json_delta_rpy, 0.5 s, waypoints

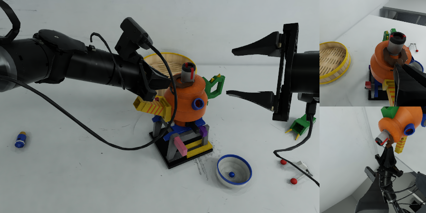R 333 -115 302, 48 81 -33, -70 14 -70, 65. L 406 7 232, 38 -79 -48, -90 -44 0, 9. Camera 14 19 515, 74 -1 -67, 0 -100 1

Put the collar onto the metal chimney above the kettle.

{"right": {"grip": 0.66}, "left": {"position": {"x": 4.2, "y": -7.8, "z": 0.1}, "rotation": {"roll": 0.1, "pitch": 0.1, "yaw": 0.0}, "grip": 0.00}}
